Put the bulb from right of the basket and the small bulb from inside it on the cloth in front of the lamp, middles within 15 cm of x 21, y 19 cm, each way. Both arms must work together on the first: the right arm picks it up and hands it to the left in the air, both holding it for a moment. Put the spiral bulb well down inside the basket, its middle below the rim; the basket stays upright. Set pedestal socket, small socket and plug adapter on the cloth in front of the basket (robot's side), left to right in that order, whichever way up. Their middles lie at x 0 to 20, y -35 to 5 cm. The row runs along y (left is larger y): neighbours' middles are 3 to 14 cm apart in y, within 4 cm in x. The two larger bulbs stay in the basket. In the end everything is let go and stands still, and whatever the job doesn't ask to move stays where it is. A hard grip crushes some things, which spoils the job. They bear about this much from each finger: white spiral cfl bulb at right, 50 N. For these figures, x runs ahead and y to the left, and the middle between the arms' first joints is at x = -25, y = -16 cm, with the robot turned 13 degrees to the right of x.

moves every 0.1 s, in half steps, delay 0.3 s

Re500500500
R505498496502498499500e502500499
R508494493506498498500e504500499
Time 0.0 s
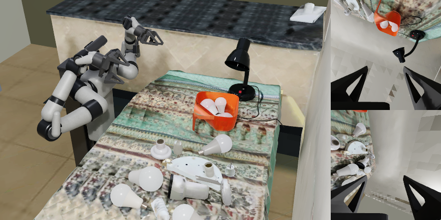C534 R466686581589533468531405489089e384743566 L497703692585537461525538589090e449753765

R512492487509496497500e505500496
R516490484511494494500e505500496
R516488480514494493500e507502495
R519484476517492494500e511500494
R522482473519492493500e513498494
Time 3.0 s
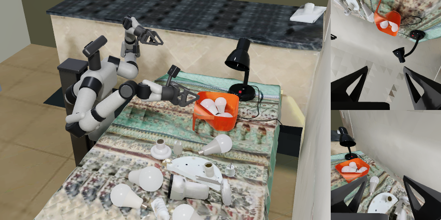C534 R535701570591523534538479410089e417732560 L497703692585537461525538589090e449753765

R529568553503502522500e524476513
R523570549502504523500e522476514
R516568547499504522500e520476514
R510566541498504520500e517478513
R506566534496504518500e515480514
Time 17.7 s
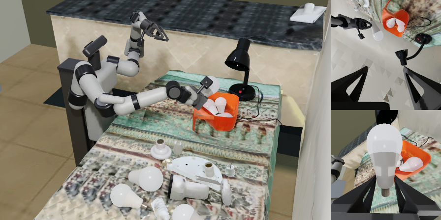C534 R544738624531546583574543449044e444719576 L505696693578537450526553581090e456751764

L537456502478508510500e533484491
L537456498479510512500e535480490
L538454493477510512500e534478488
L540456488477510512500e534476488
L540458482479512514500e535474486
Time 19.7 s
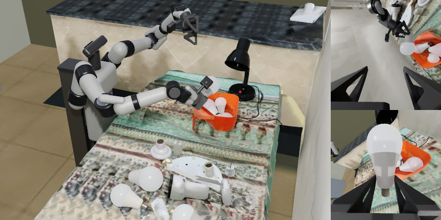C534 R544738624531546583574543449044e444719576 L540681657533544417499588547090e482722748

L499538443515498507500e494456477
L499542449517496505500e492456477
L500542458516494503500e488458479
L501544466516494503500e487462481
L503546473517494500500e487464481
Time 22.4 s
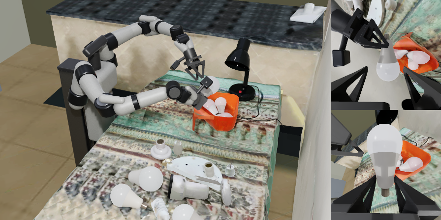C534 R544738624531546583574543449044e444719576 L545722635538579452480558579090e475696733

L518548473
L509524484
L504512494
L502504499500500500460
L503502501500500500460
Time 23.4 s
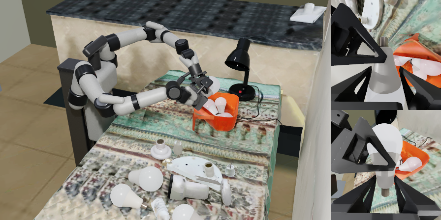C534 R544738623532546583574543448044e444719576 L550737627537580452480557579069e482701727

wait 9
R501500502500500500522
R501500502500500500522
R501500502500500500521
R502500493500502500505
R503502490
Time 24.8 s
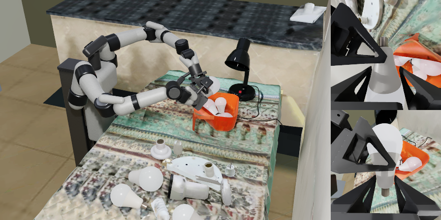C534 R544738624531546583574543448052e444719576 L550737628537580452480557579069e482701727

R502502493
R501500496
hold
R501500496
R493490475
R485478457
R487478414491508499500
R490482387482512498500
R515520378466522495500 L502500525
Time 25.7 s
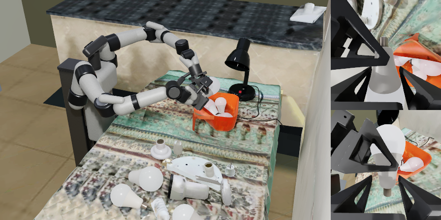C534 R543737622530546584574544449064e443718576 L551737628537580452480557579069e482701727

R537556388455530492500 L504500549
R552584399449532494500 L511508593500492506490
R554592405450530496500 L512518619503486514490
R554594407451530494500 L509532636505478521490
R554594411451530494500 L507540642507472527490
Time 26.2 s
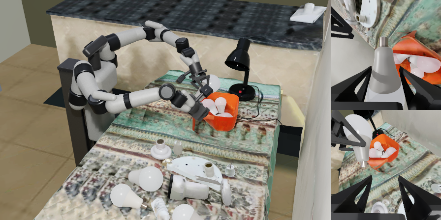C534 R546741595546563563564525428064e439714574 L551737634538580453479557579069e480701731

R552594412452530496500 L503546641508470529490
R551590416454528497500 L504544638508470529490
R543576436461522497500 L504550638509470531490
R536566451467518497500 L506554638509470531490
R529548467478512497500 L503562637508470529490
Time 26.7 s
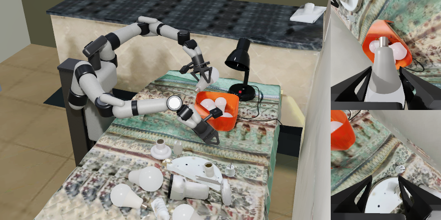C534 R560762569561578515540486410064e445719577 L554743665531588463453548574069e470700743

R522536478485510499500 L502566633508472529490
R514518491491504499500 L501570631506472530490
R509502501 L500572629506472530490
R506496504 L499578625506472530490
R503498503 L498580623508472529490
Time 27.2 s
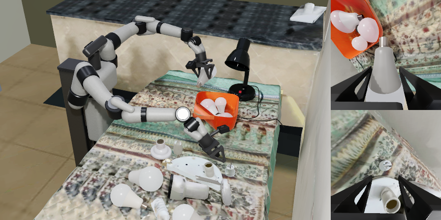C534 R566775557562578489527465410064e453726582 L556755698517595476426529561069e465702749

R503498501 L499580613507474527490
L499574602504478524490
L500572568501486516490
L497576541502492512490
L498564511500498506490
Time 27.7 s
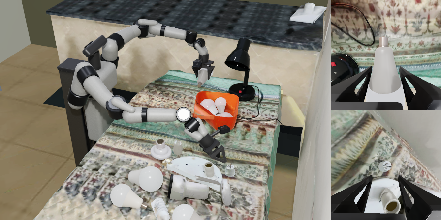C534 R566775557562577488527464411064e454726583 L556773730500599484409506541069e468707751

L500550500
L502526499
L499510503
L498504501
L498504501
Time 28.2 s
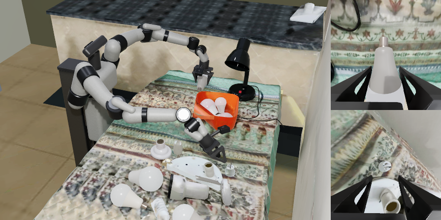C534 R567775557563577488527464411064e454726583 L556787738494599484407499535069e472713750

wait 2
R511510496509504497500 L500502500500502500522
R521520493516508492500 L498502501500500500522
R530544494519510493500 L499502503500500500520
R537562498516506497500 L498502501
R535556509511500500500 L499478503
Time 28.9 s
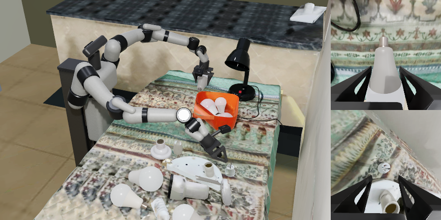C534 R569775556565575489524466409064e455727584 L556787737494599484407500536078e473713750

R529544524507496502500 L499454504
R524528528505496502500 L502418480504504499500
R517528519 L506390456504506494500
R508524516 L507394411506512487500
R501520516 L502416383510514486500
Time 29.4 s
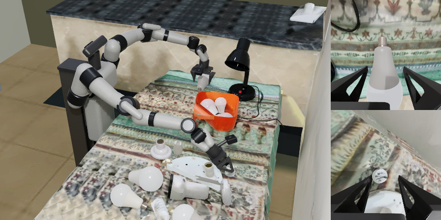C534 R576783553567573491518472406064e465732594 L556784738493599486407498537089e472711750

R498510513503498503460 L496438368515518488494
R499502509501498502460 L501446368515520488494
R499500504501500502460 L510452370515520488493
R498502501501500502461 L517456367514518487500
R496504501503500501462 L529466363514520487500e547484422
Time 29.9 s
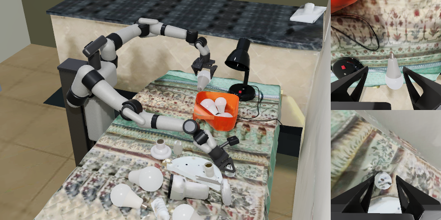C534 R578786555567574493520473406046e467738596 L557764715501600495411503545085e470704746

R499504509503498501462 L536470360514522487500e552488406
R501476502 L546476370516518486495
R499456496 L546484376515518488495
R498444505 L539488393510514492495
R494444513499496498490 L532496410509514495500
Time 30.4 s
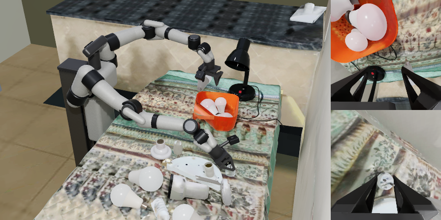C534 R578786556567574494520474406038e466737596 L564756684513599507420506560079e480701730

R488460508497496499490 L523504437508510497500
R485470499497498497490 L516502454506506498500e507498440
R481478511497496499490e467488461 L506498475e497490461
R478486527498492501490e465490459 L500494489
R467490539498488501490 L497490491
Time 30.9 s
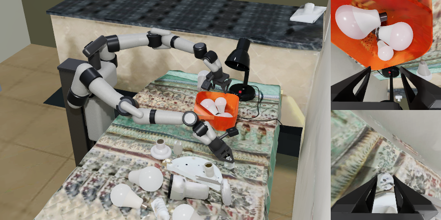C534 R577778560566575497524475406038e463732592 L573754663521597514427506568073e488704711

R463486551499484496490 L498494494
R446502570500480500490 L498496494
R433520581499478503490 L499496496e492488488
R425520594499474503490 L499496498e489486487
R421514602501470502490 L499496498
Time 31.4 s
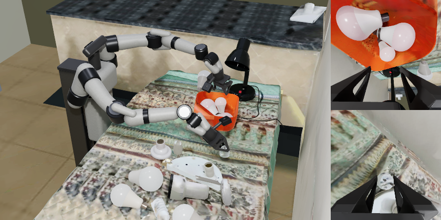C534 R571772572568573504534473410038e453731581 L574755662521596516427505568073e488703707

R410512601501470502490 L499496496
R406514596499470503490
R401514592499470503490
R398512591500468500490
R394510586502468499490
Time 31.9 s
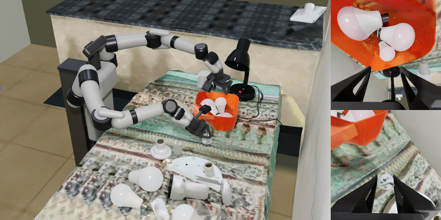C534 R552774599564574521557473422038e438731570 L574754662521597516427505568073e487702705

R389512581501470502490 Le493490486
R391514576501472502490e444464490 Le491490486
R395512575501472502490
R418516556500478500490 L500496494
R438520547501482497490
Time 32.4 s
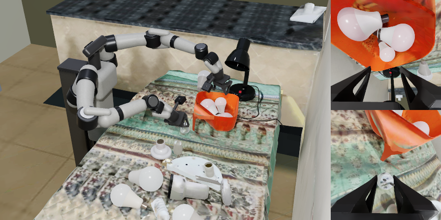C534 R526777622555574538577472442038e425727565 L574755662521597516427505568073e487701704

R464538523500490500490
R486542507e499498504
R496526501e504492505
R502506499
hold
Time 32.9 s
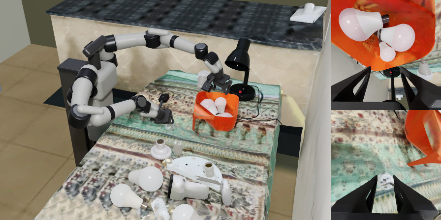C534 R509784634548575546585473455038e418724564 L574754661521597515427505569073e486700704

hold
hold
hold
hold
hold
hold
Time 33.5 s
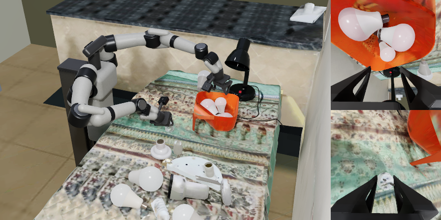C534 R510786634548574546585473455039e418724565 L574754661521597515427505568073e486700703

R500500500500500500520 L500514500510502499500
R500500500500500500520 L500528500518504498500
R500500500500500500519 L503556501528506496500
R500500500500500500505 L506574506533508497500
R498474501e494468508 L510584516525504500500
R500446500e489450510 L513576519511500500500
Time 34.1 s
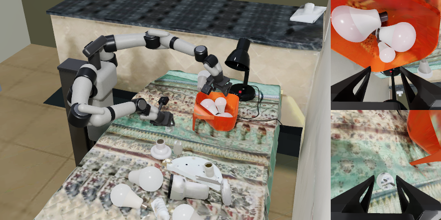C534 R510786634548574546585472455054e418723565 L574757661523595522429501570073e487701701

R511410471494508508500 L515552518
R517398439488514519500 L514538523e504514492
R526430393478524533506 L507522514e499506492
R527468376475530543506 L502508506
R526492379478530546507 L499504498503502501460
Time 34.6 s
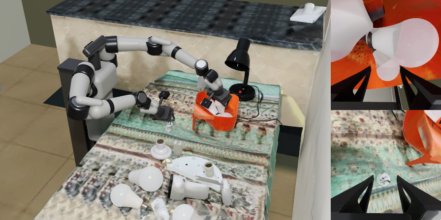C534 R510775632545578544585477453056e418715567 L576772663525591534431492572073e489707697

R526492391477526542500 L498504501503502501460
R527490406478522535500 L499502503502500499460
R520494425483520531500 L501502502502500499460
R513498451489514523500 L499502503502500499460
R510496463491510516500
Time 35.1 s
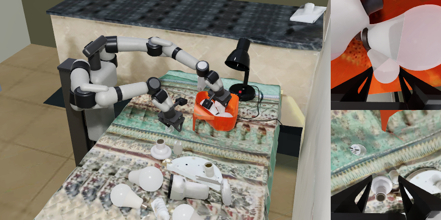C534 R516769600521596516575494435064e426706573 L577774665524591534431492572061e489708696

R504496486497504510500
hold
hold
hold
hold
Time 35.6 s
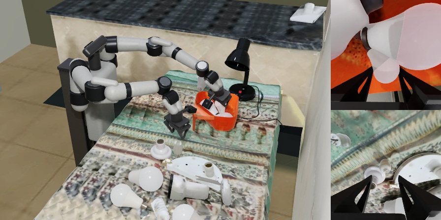C534 R519769589507600507569500428064e434703579 L577774665525590534431492572061e489708696

hold
hold
R499526498 L500478494
R501550496 L500454489
R501574497 L499412479498500501490
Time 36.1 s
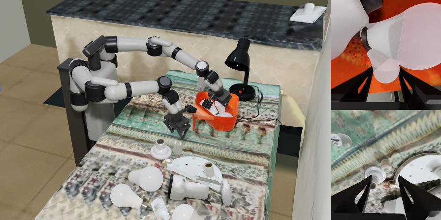C534 R519768590507600507569501428064e434704579 L577774665525590535431492572061e489707696

R502584506 L500374470
R501570510 L480370503481494507490
R503552514 L456388539469488513490
R504524511 L441428593459480521490
R503506509 L437456624455476522490e449454634
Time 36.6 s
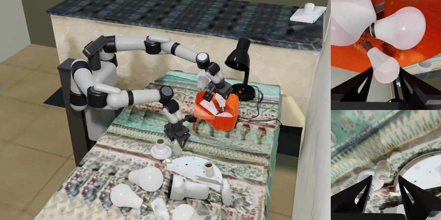C534 R519782587506600505568500426064e436709577 L575759662523592533431492572061e486703696

R505500509501498497460 L434484633455478522490e439468636
R505500509501498497460 L433492625456480520490
R503500509501498497460 L432502615461484516490
R503500508501498497460 L433512612465486514490
R502500506502500499461 L433532612470488512490
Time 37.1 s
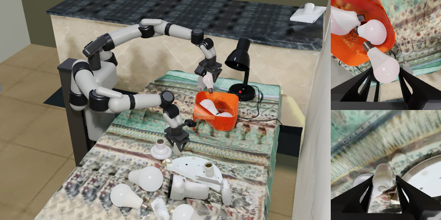C534 R519786588505600505568500427046e437712576 L559749683501600502422500562061e476693721

R503500501502500499461 L436542609475488509490
R501472502497498491490 L437554605479490507490
R502448506493498481490 L439560599481492507490
R494428544494486483490 L446566589485492505490
R489418578494474487490 L451568578487492505490
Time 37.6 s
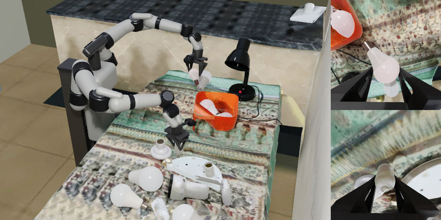C534 R519786589507600506569500428040e437712576 L541757710490597477416504554061e460695744

R481432617495464498490 L467570556491496503490
R478450632498460507490 L480570539492498501490
R475474640500456511490 L491568518
R475484642499454509490 L500562511
R477500641497454510490 L504548505
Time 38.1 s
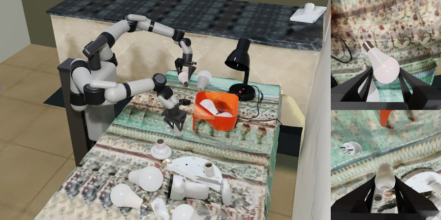C534 R518770607516599506581490443040e434705578 L529775729486593467414505550061e452700753

R475512642497456510490 L505538502
R477534622496462508490 L506518500
R480550602498466507490 L505506502
R489566559498480505490 L505498502
R493572528499490503490 L505498502
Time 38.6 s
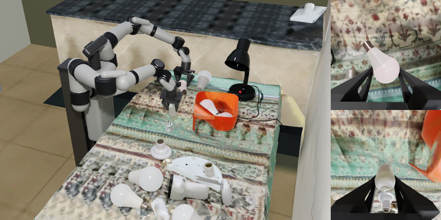C534 R512769642505599510597497475040e444702588 L527788730486593465413506549061e456703753

R501564502 L505500502
R502552495 L505498502
R503528497
R501514496
R502504495
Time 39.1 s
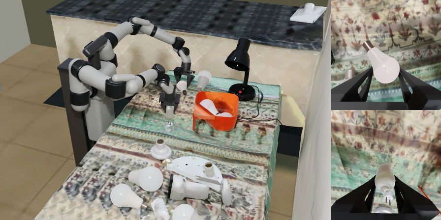C534 R510783654501600510599500489040e452708593 L528788730486593465413506549061e456703753

R504502494
R502502495
R501502496
hold
hold
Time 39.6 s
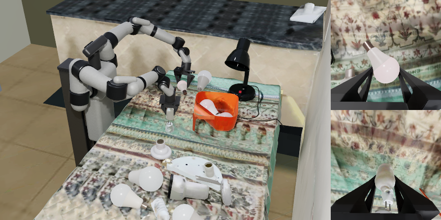C534 R510785654501600510599500489040e453710593 L528788731486593465413506549061e456703753

hold
hold
R500500500500500500520 L500500500500500500514
R500500500500500500520 L500500500500500500514
R500500500500500500519 L500500500500500500513
R500500500500500500505
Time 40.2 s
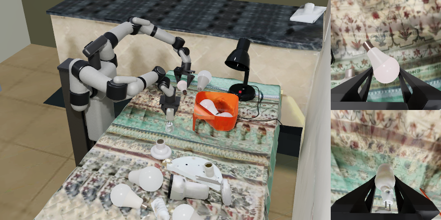C534 R510785654501600509599500489040e453710593 L528788731487593465413506549061e456703753

hold
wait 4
R499478498 L505474509
R501456496 L508450518
R496430472 L510416541499498492500
R494412451500500500500 L510396560499498484500
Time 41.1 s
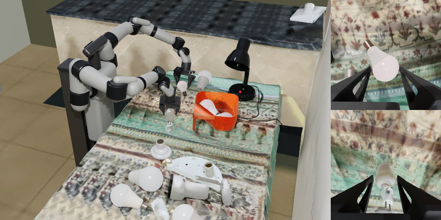C534 R510785653501600509599500489058e452709593 L528788731486593465413506549074e456703753

R486432410496502501500 L510402571497496480500
R483456385 L507418563497498480500
R477480368496502501506 L499446547497500486500
R476488364494504502506 L499460534499500490500
R474490369494502502506 L500478517
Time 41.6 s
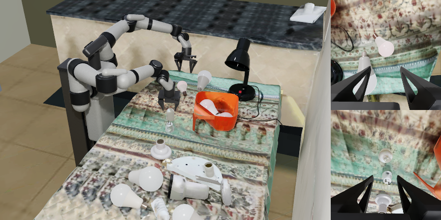C534 R508771642501600507599500490058e442699589 L531768742497594465414516549074e450700755

R476486371496502499500 L498490505
R474488378496502501500 L496498501
R476490383496502501500 L496498499
R481490403 L496498499
R482494417496504501500 L496498501
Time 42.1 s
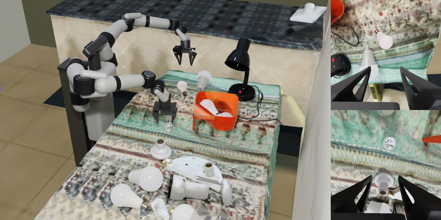C534 R503769610501600503599499490064e422696580 L532762748503593464416521549074e447700756

R486498441497502503505
R487498456499502503505
R492498477
R494502489
R495504498
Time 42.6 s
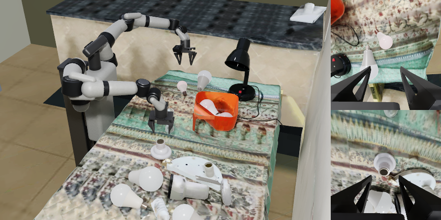C534 R500766590502600500599498489067e412696577 L531761748503593464416521549074e447700756

R495502498
R495502498
R495502498
R497502497
R497500499
hold
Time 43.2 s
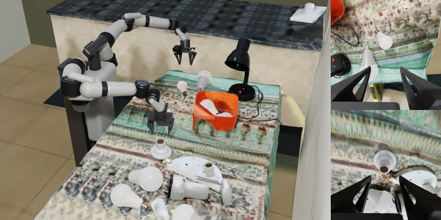C534 R500766588501600500599499489068e411696576 L531761748503593464416521549074e447700756

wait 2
R501520502
R499540503
R497562503
R499568504
R503554508
R503542508
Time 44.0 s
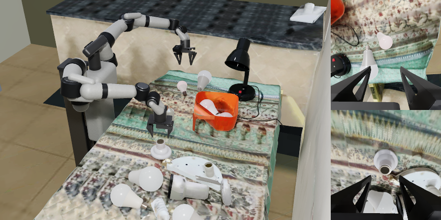C534 R499771587500600500599500488068e412698576 L531761748503593464416521549074e447700756

R504520505
R502508506
R503502503499498498460
R504502505499498498460
R503502503500500500460
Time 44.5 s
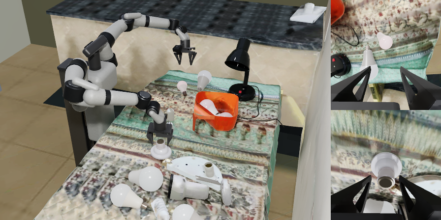C534 R499781588500600501599500488068e414701574 L531761748503593464416521549074e447700756

R503502503500500500461
R502502506500500500461
R502502506500498500461
hold
hold
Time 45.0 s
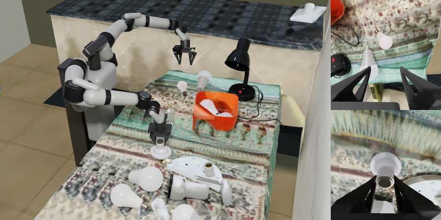C534 R499781588500600500599500489040e414701574 L531761748503593464416521549074e447700756

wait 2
R501476502
R501450502
R504420537500486500490
R517398573501472496490
R522412611501456496490
R522438630499450498490
R520456641500446500490
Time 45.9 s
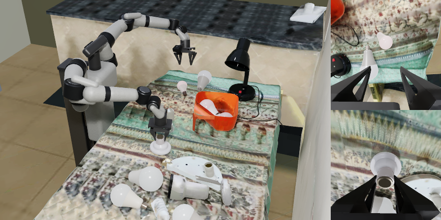C534 R499773592499600500600501494040e415699576 L531761748503593464416521549074e447700756

R520456643500446500490
R522462643500444500490
R520470643500444500490
R521480641500446500490e577492556
R523488638497446499490e580494565
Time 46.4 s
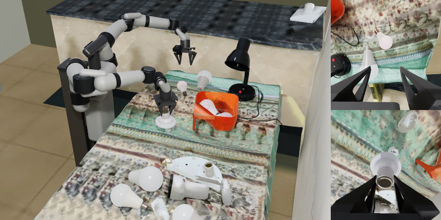C534 R505761624500600500593500537040e425695582 L531761748503593464416521549074e447700756

R521494641497444499490
R521498645500444500490
R519520622500452500490
R514544601498460501490e559520573
R508560565500474500490e538514555
